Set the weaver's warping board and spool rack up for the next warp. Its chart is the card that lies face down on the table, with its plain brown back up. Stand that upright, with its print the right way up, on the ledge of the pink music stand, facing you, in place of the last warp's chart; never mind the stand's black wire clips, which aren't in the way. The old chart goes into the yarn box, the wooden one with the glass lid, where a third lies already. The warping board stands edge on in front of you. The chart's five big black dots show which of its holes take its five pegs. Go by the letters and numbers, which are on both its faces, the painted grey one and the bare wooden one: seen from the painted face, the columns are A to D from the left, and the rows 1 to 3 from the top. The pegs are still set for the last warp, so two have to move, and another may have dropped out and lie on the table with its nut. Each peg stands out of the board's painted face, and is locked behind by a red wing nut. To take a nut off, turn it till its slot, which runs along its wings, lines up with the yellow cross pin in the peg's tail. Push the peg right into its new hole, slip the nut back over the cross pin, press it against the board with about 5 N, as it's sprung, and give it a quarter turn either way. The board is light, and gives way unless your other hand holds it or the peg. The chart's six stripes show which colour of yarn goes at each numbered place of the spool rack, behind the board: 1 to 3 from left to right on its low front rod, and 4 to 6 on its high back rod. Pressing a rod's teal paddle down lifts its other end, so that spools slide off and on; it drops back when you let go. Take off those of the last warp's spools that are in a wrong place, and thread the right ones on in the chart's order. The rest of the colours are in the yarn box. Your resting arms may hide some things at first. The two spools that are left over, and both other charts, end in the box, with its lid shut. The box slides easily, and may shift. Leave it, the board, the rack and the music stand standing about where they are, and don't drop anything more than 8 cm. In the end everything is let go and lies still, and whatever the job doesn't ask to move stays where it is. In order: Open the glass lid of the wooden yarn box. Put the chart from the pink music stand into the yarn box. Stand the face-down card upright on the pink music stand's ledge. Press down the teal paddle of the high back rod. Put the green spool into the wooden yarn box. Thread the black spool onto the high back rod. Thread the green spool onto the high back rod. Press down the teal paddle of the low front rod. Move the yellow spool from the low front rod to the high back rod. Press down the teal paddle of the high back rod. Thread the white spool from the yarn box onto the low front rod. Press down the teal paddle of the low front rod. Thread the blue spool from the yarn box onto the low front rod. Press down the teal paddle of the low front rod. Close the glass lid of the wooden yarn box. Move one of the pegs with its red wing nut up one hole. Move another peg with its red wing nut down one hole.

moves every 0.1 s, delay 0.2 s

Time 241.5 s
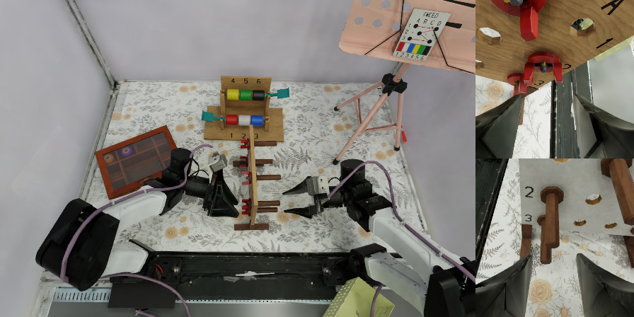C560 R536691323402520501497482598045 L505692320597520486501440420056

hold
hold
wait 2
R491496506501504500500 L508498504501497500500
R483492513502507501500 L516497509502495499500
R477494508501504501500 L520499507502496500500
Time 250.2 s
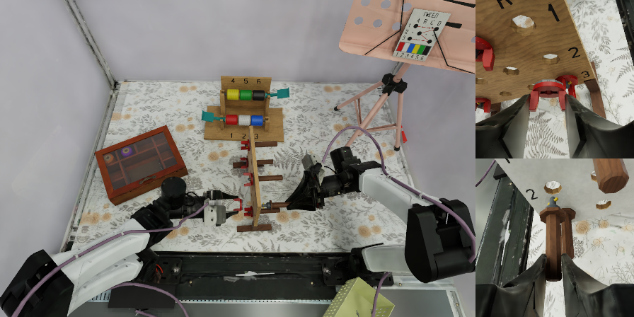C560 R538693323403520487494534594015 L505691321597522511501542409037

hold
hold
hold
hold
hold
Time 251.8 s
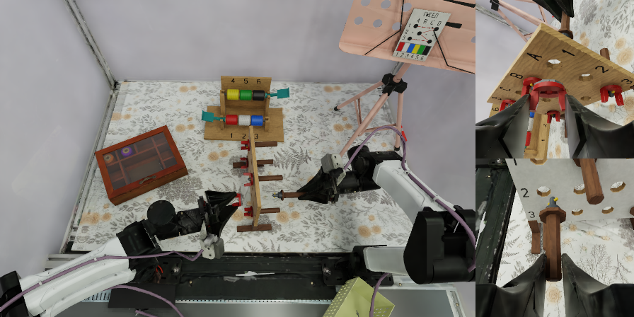C560 R546684327402521497496499600015 L505678318596510525505584447037

R479495496513503496490 L509474503506500495490
R479501491507501497490 L507474504506500494490
R481505490503500498490 L506478503504500496490
R488510496 L505480503504500496490
R495512502498503497490 L505482503503500497490
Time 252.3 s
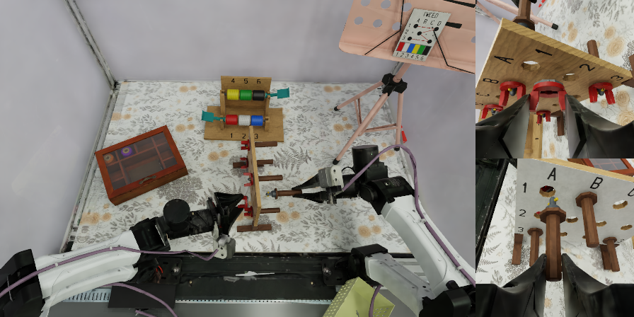C560 R539675323402522500494473596015 L509683319595516525500585447037

R499510507499505497490 L505482502503500497490
R500510506500504497490 L505484502503500497490
R500510506500504496490 L503490501
R500511505500504496490 L501497501
R500510504500503497490
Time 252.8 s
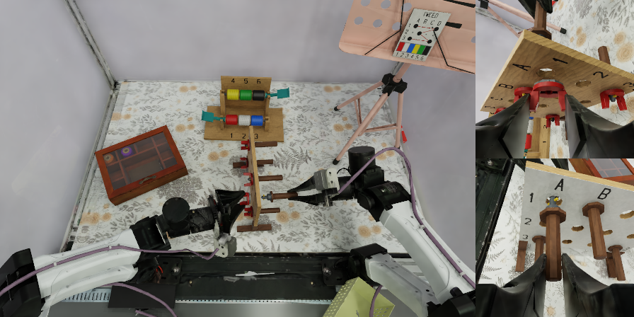C560 R537676322402521498493474596015 L510678319596513526502586449037

R500508502500503498490
R501503502
hold
R500497500
R500497499
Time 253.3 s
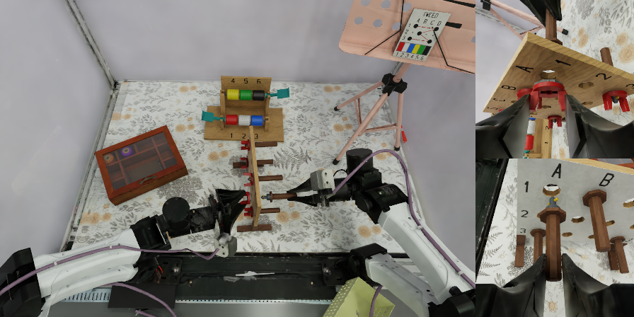C560 R537679323403525502495475597015 L510678320596512526502587450037

R500498499
hold
hold
hold
R497498501 L503498501500499499490
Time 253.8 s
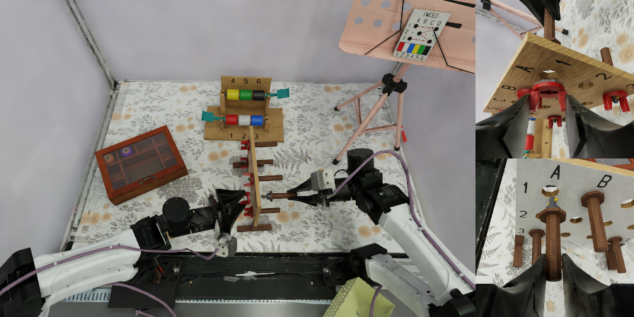C560 R537679323403525502496474597015 L510678320596512526502587450037

R494497503501501500490 L505495503501498498490
R493498500500500500490 L507498502500499500490
R493500497500499500490 L507499499500501500490
R496501497 L505498499
R498502498 L503498499
R500503500 L502498498
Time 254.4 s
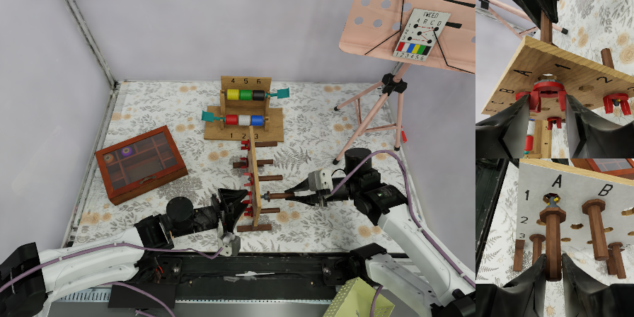C560 R535678323403524501494474596015 L512678320596513526502587450037

R500503501 L501498498
R500503501 L501498498
R500503501 L501498498
L501499498
hold
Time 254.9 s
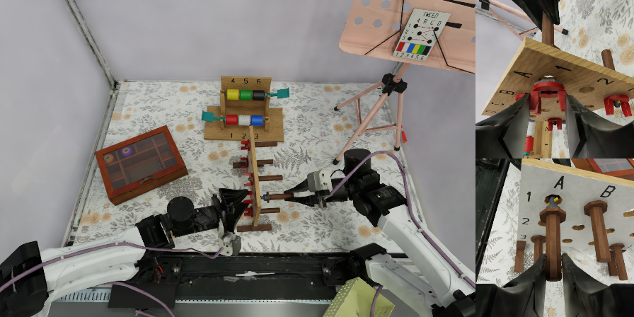C560 R535678322403524501494474596015 L512678320596513526502587450037

hold
hold
hold
R497499502500501500490 L501499500
R494498505501503500490 L502498500
R492499502500501500490 L501498500
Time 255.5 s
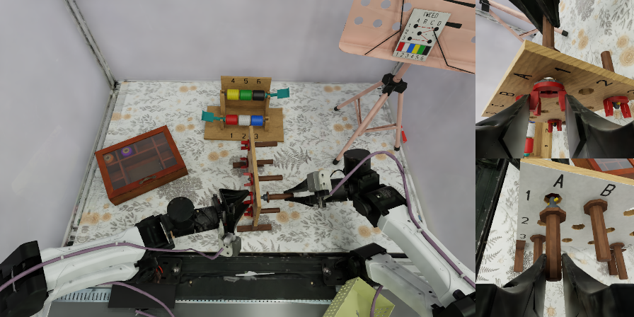C560 R535678323403524501495474596015 L512678320596513526502587450037

R493500499500500500490 L500500501
R496499499 L500502501
R498500500 L500503501
L500503501
L500503501
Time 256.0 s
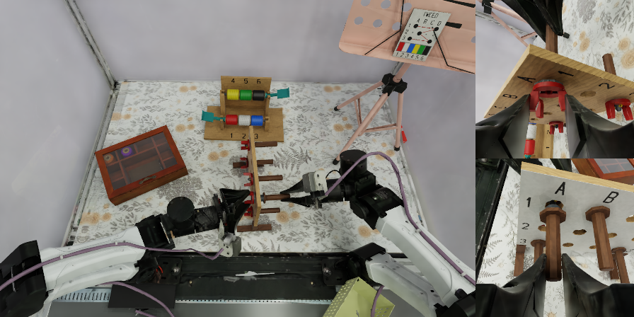C560 R532678322403525501494474596015 L513677320596512525502587451037

L499503501
L499502501
L499502501
L499502501
L500502500
L500502500
L500502499
L500502500
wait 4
R498499502501501500490 L500501501
R495498505501502501490 L500501501500499500490
R493498504
R493498504 L500501499
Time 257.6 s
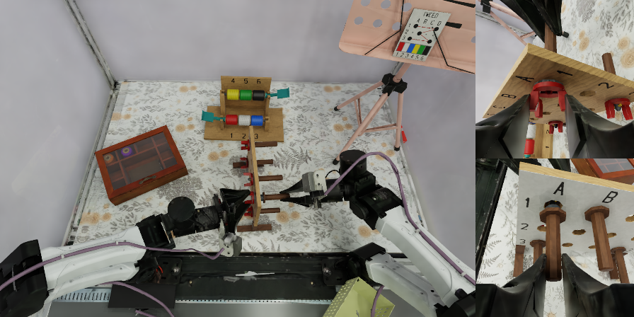C560 R532678322403525501495474596015 L513678320596512525502587450037

R493499501500500500490 L500501500
R493500498500499500490
R495501498
R497501499
R499501499
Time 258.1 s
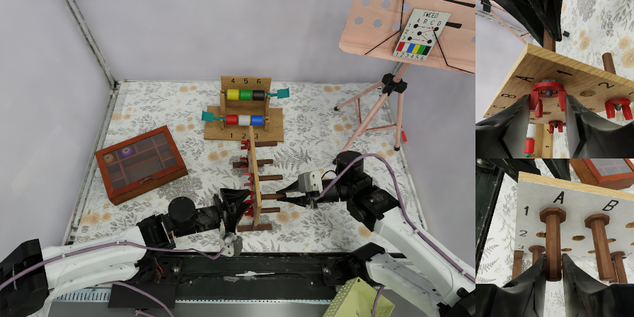C560 R530678322403524502495473596015 L513678320596512526502587450037

R499501499
R499501499
R499501499
R499501499
R499501499
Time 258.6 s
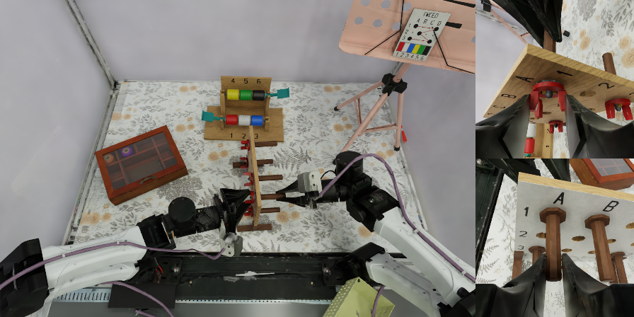C560 R530678322403524502496473596015 L513678320596512526502587451037

R499501499
hold
hold
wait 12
R498499498500498501490 L501499499500502500490
R497498498501496502490 L503496498500502499490
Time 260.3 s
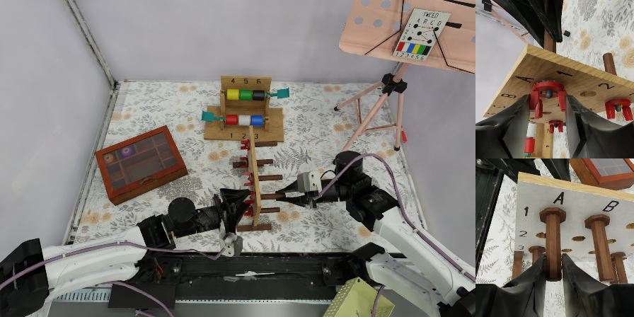C560 R529678323403524502495473596015 L513678320596512527503587451037

R497498498500497501490 L504497497
R498498498 L506498496500503500490
R499498498 L505497497
R499498498 L504497497
R499498498 L504497497
R499498498 L503497497
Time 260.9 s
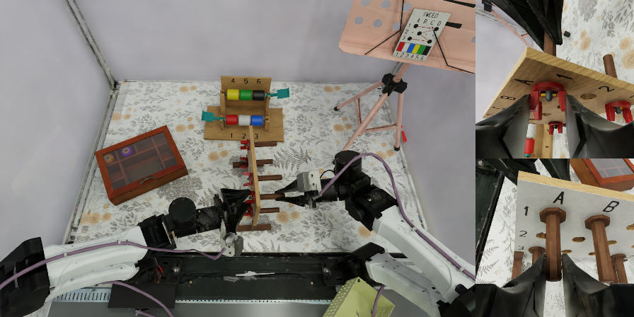C560 R529678323403524501495473596015 L513678320596512527503587451037

R499498498 L503497497
R499498498 L503497497
R499498498 L503497497
R499498498 L503497497
R499495504506499501490 L504505493494504502490
R498492510512500501490 L504512488489506503490
R498490511521501502490 L504513485479507503490
R498488511530502503490 L504513483471508503490
R498488510539502504490 L505510483463509502490
R498486510544503504490 L505507482458510501490
R499485510546503504490 L504503482455509500490
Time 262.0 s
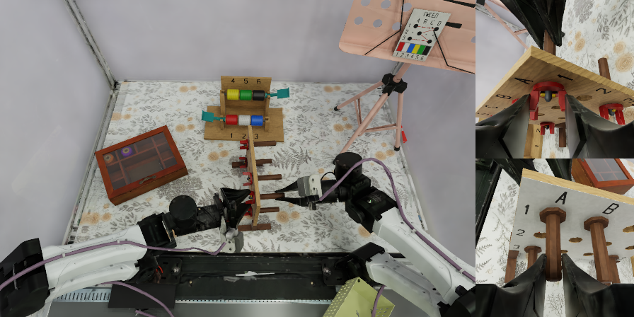C560 R529678323403523503494463593015 L513678320596514526505580440037

R499484509547503505490 L504499482455509499490
R499487505543502505490 L504497487459508498490
R499491502539501504490 L503494492463506498490
R499494501529501503490 L503495495472505498490
R499497500521501502490 L502496497479504499490
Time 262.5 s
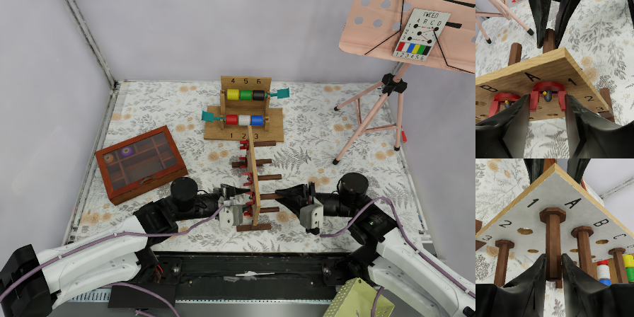C560 R529678323402516512496425566015 L514677321596521518506546412037

R500498500512501501490 L500498498488502500490
R501499501506501500490 L499498499493501500490
R501499501503501499490 L499498499497501500490
hold
hold
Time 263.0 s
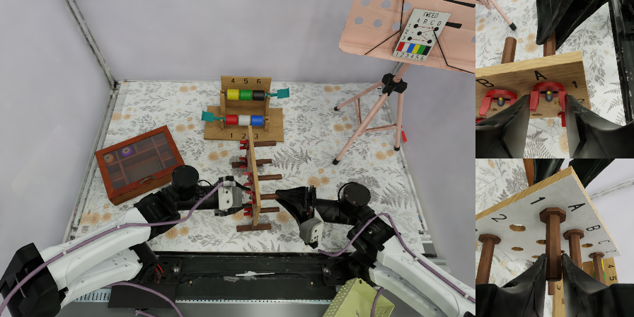C560 R529678322402512515497414551015 L514677321596523513506528404037

hold
hold
hold
hold
hold
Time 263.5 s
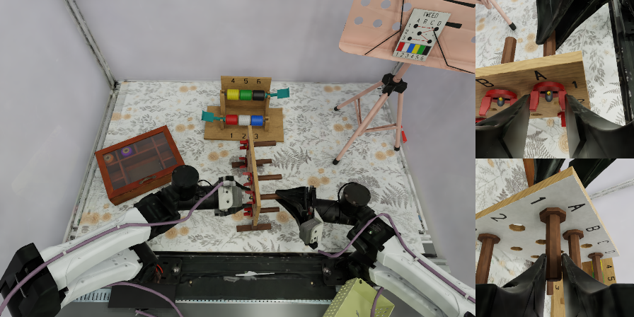C560 R529678322402512515497413550015 L514677321596523513506528404037

hold
hold
R501507495485499498490 L500500491484504499490
R501514488470497496490 L501500483471507498490
R501513487460497495490 L502497484462508497490
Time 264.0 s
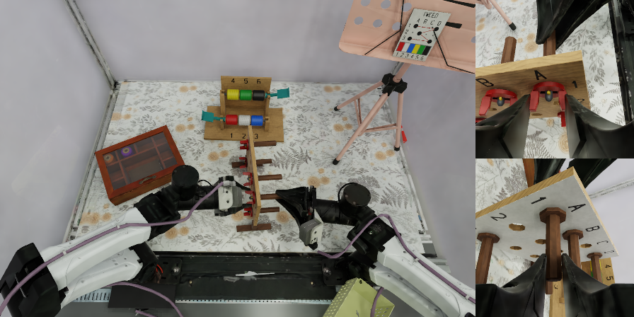C560 R529678322402512516497413549015 L514677321596523513506527404037

R501512486454496495490 L502494485459508496490
R501510488452496495490 L501492488458507496490
R501508488451496496490 L501491491458507496490
R501506490453497496490 L500491494461506496490
R501504492456498497490 L500492496464505496490
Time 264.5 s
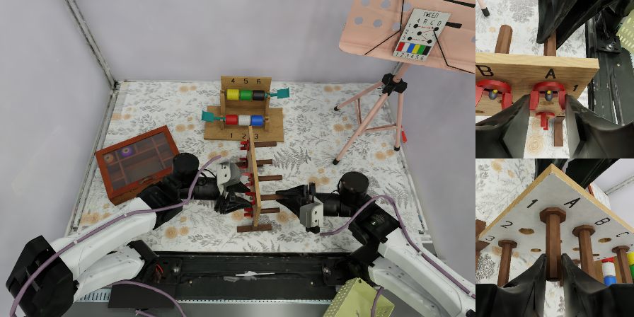C560 R529678322403520510495435576015 L514677321597523504507488401037

R500502497465499498490 L499496498471503497490
R500500503473500499490 L499499501478502499490
R500500502482500499490 L499499501486502500490
R500500502488500499490 L500499500492501500490
R501500501493501500490 L500499500496501500490
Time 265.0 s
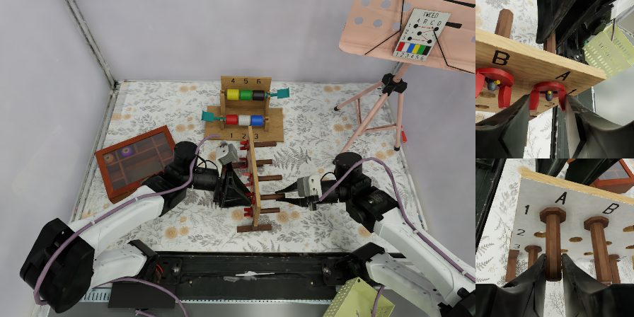C560 R529678322403524501493469595015 L513677322598519494505451413037

R501500501495501500490
R501500501496501500490
R501501502496501500490
R501501502496501500490
R501501502496501500490
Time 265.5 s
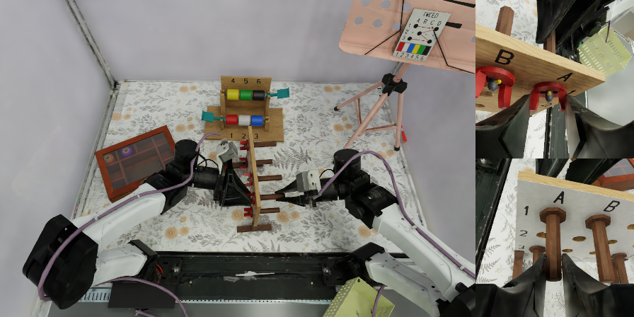C560 R529678322403525500493474596015 L513677322598519493504447415037

R501500502496501500516 L499498500500501500514
R501500502496501500516 L499499500500501500511
R500500502496501500515 L499498500500501500509
R500499503 L499498500
R501496503 L499496501
R500496503 L500496501
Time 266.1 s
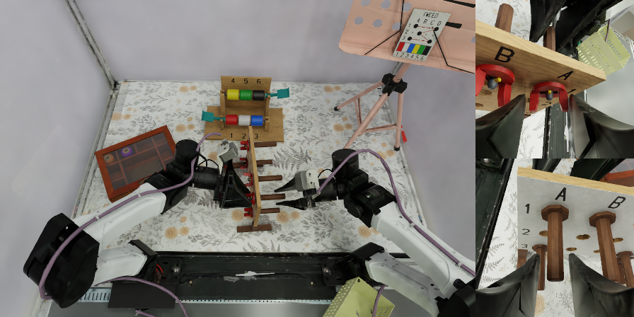C560 R529680322403526498492478597030 L513678322598519492504446416048

R500496503 L500496501
R508502491501495500500 L489502500507501500500
R517509480500489500500 L477509499512503502500
R527504487504491502500 L472505508526500502500
R532496497509495504500 L472501517537497502500
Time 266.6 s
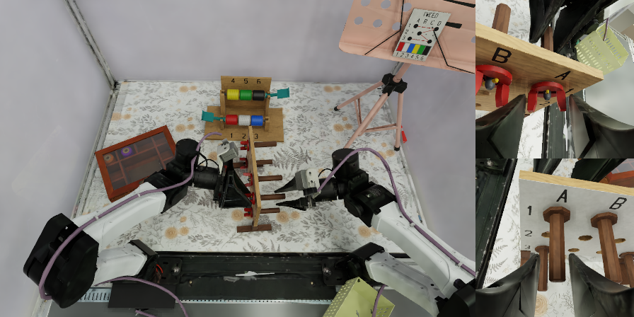C560 R530679321403526496491480597030 L513678321598520491503447415048

R527482521515499507500 L479493524548496501500
R520471540520501508500 L483489531555494501500
R508478544520500508500 L489493535557492503500
R500490540518500507500 L493496536557491504500
R493508521512498505500 L499507527549493505500
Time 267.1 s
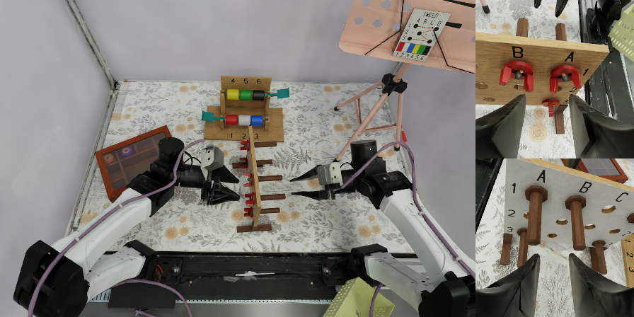C560 R540673330402521501493466594030 L505674327598520502503491400048

R490514510510498504500 L503518517540495506500
R491521500503497503500 L505521506527497506500
R492521495500497502500 L503519502518498504500
R495513496 L500512504511497503500
R497509495 L498509504507497501500
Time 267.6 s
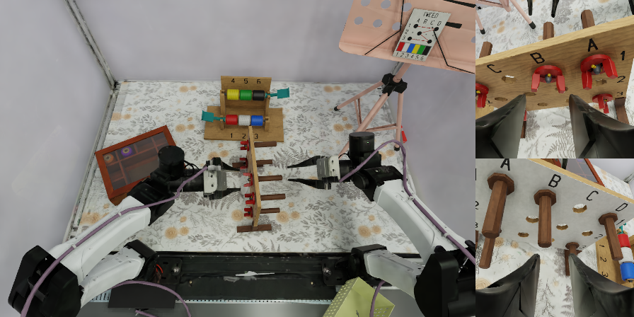C560 R538675338401516502495455589030 L506675333597520513504538407048

R498508495 L497507504505497501500
R498509494 L497507503503497501500
R499510494 L497509502502497501500
R499510493 L497509502502497501500
R499508494 L497508501501497501500
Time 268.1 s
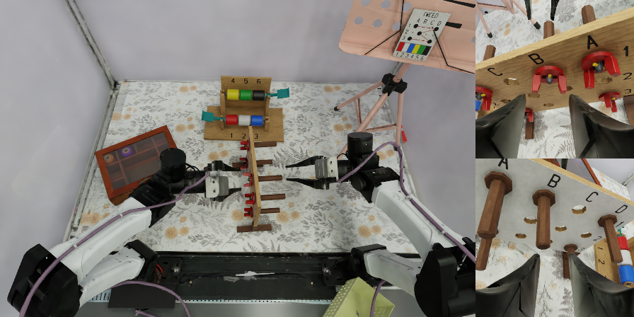C560 R537676338401515502495454588030 L507676333597520514504544410048

R499505497 L498503501
hold
hold
hold
hold
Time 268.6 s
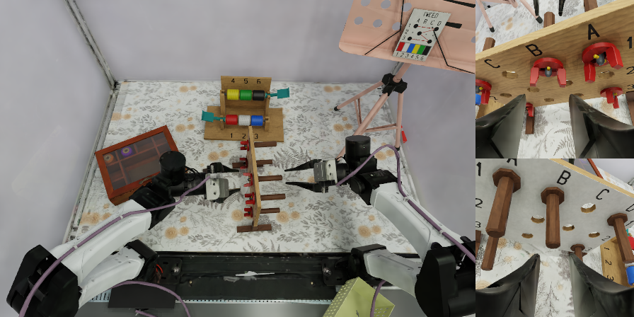C560 R537678337401515501494455589030 L506678334596521517506545411048

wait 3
R496496507505503500500 L505498502505499500500
R492492513511507501500 L509495506511498500500
R485492511511506501500 L513496505509498500500
R480491509510507501500 L514498506505498500500
R478490507507505500500 L513503505
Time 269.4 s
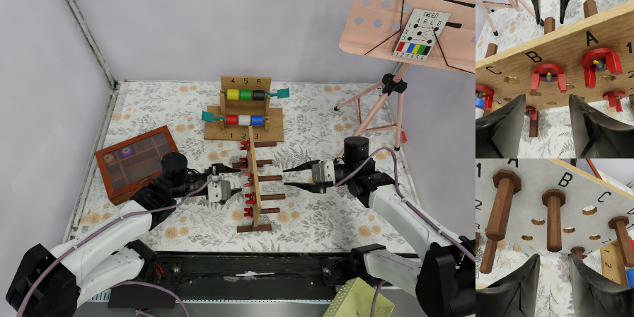C560 R535679336401514501494454588030 L508677333596520518506549413048

R478494505504504500500 L512503504500499501500
R484495505503504500500 L508500503
R489499505502503499500 L505499503500500500500
R496501507501504499500 L503498503
R499500509501505499500 L503498503
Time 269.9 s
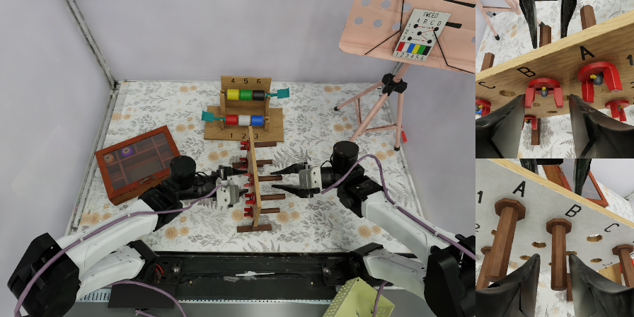C560 R526677334401513498491449586030 L512678333596521518505552415048

R500500509501505499500 L502498503
R500499509502505499500 L502498503
R501500508502505499500 L502497503
R501500508502505499500 L502496502
R501500507502504499500 L501496502
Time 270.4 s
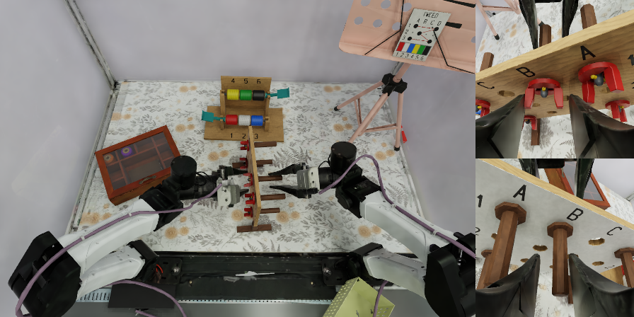C560 R526678334401513498491450586030 L512679333596521518505552415048

R501499505501503499500 L501495501
R500499503 L501495501
L501497499
hold
R500498500 L500502499
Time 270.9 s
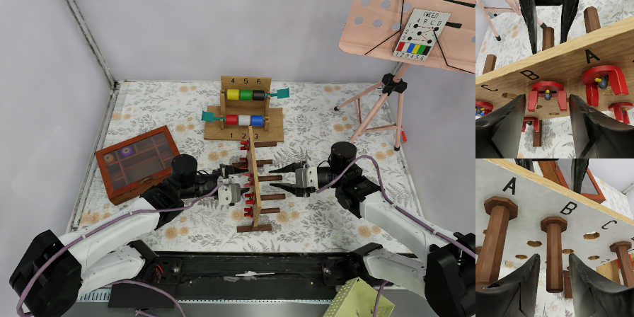C560 R526678336401515502494449586030 L513677334596520518505552415048

R500498499 L499502499
R500498499 L499502499
R500498499 L500502499
R500498499
R500498499
R500498499
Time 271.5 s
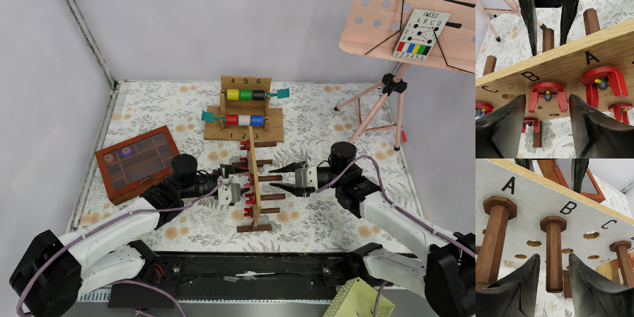C560 R526678336401515503495449586030 L513677334596520518505552415048

R500498499
R500498500
R500497500
R499498500
R499497500
R499497500
R499497501
